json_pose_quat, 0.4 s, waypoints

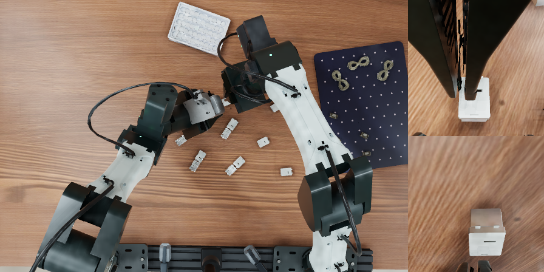R 388 -30 40, -19 38 -90, -92 -40 2, 6. L 365 4 32, 31 -75 -59, -92 -40 2, 38. Camera 294 17 894, 0 1 -100, 2 -100 -1
{"right": {"position": [0.388, -0.030, 0.040], "rotation": [0.110, -0.816, 0.536, 0.189], "gripper": 0.006}, "left": {"position": [0.365, 0.004, 0.032], "rotation": [0.257, 0.748, -0.483, 0.375], "gripper": 0.038}}

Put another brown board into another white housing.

{"right": {"position": [0.391, -0.032, 0.042], "rotation": [0.114, -0.814, 0.539, 0.184], "gripper": 0.005}, "left": {"position": [0.368, 0.001, 0.037], "rotation": [0.262, 0.739, -0.486, 0.386], "gripper": 0.039}}
